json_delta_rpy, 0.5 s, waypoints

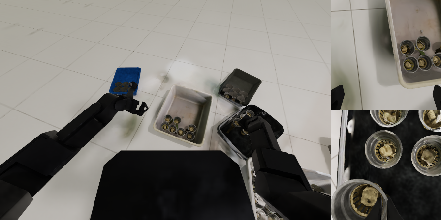R 483 -484 125, 33 -16 -93, -76 -63 -16, 6. L 525 167 304, 42 -39 -82, -49 -86 15, 98. Base. Camera 219 26 785, 50 0 -87, 0 -100 0

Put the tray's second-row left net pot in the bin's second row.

{"right": {"position": {"x": 6.3, "y": 10.0, "z": 106.9}, "rotation": {"roll": -1.7, "pitch": -1.0, "yaw": 18.8}, "grip": 0.00}, "left": {"position": {"x": -0.1, "y": -0.1, "z": -0.2}, "grip": 1.00}}
